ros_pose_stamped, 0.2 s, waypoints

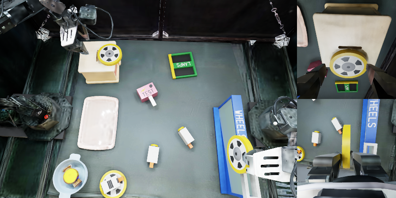R -157 -222 286, 24 21 -95, 5 -98 -20, 14. L 235 283 196, 2 -33 -94, 99 10 -1, 61. Camera -201 28 784, 36 2 -93, 4 -100 -1
right_pose: {position: {x: -0.1569, y: -0.2219, z: 0.2859}, orientation: {x: -0.987, y: -0.014, z: -0.123, w: 0.105}}
right_gripper: {position: 0.0136}
left_pose: {position: {x: 0.2348, y: 0.2834, z: 0.1963}, orientation: {x: 0.659, y: 0.734, z: -0.116, w: 0.119}}
left_gripper: {position: 0.0611}

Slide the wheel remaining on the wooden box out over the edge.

right_pose: {position: {x: -0.1821, y: -0.2397, z: 0.2885}, orientation: {x: -0.987, y: -0.014, z: -0.147, w: 0.068}}
right_gripper: {position: 0.0000}
left_pose: {position: {x: 0.2378, y: 0.2845, z: 0.2064}, orientation: {x: 0.658, y: 0.734, z: -0.113, w: 0.124}}
left_gripper: {position: 0.0605}
